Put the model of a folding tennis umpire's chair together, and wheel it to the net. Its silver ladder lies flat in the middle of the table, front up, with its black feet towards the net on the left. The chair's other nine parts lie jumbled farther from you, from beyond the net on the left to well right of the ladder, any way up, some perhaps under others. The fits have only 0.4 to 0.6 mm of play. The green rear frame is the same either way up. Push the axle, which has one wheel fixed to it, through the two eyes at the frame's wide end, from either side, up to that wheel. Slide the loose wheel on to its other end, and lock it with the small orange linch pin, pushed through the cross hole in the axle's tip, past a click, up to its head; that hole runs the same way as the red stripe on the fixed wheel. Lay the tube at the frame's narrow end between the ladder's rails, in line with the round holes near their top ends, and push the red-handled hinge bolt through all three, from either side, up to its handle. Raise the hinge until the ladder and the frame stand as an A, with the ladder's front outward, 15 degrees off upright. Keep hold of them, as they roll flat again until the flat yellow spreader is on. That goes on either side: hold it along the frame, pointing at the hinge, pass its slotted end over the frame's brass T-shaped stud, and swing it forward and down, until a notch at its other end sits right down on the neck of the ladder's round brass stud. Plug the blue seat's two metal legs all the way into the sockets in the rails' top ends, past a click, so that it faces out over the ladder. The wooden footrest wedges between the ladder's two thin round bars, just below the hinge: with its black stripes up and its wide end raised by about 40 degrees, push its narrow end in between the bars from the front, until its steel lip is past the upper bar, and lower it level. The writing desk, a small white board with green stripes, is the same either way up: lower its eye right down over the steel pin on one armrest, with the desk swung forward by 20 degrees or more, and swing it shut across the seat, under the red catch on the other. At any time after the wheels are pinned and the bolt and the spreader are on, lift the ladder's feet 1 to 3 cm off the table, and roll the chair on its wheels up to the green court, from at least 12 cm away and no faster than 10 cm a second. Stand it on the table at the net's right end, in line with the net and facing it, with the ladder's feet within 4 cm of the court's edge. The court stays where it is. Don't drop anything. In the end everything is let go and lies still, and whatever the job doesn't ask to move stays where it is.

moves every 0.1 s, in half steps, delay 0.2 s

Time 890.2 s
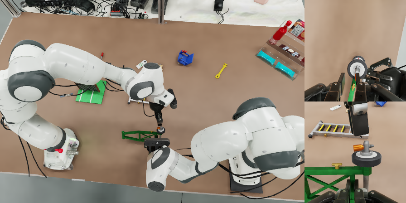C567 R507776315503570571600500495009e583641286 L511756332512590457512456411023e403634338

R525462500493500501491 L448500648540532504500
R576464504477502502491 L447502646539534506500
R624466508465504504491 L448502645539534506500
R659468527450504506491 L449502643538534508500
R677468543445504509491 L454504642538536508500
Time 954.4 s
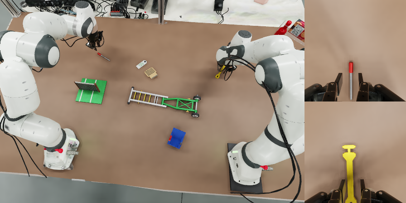C567 R623790431500600497580498440030e621646343 L408774470497600502557500582033e387648368

R504518521
R504518521
R503516517
R503512514
R500506511
R498500507
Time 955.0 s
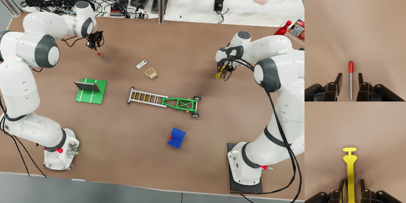C567 R624791433501600499580499440030e620647344 L408774470497600502557500582033e387648368

hold
hold
hold
hold
hold
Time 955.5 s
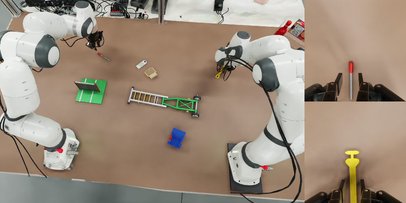C567 R624792434501600500580499440029e620648345 L408774470497600502557500582033e387648368

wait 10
R500498497499500501470
R500498497499500501470
R500498497499500501473
R501500496500498500483
R501500496500498500488
R501500496500498500488
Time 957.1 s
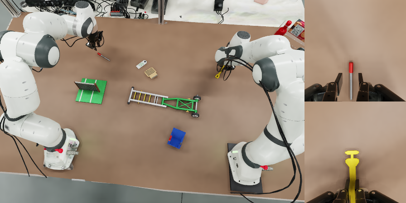C567 R624792434501600500580499440011e620648345 L408774470496600502556500583033e387648368

R501500496500500500488
R501500496
R501500496
R501500496
R501500496
R501500496
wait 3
R501476501
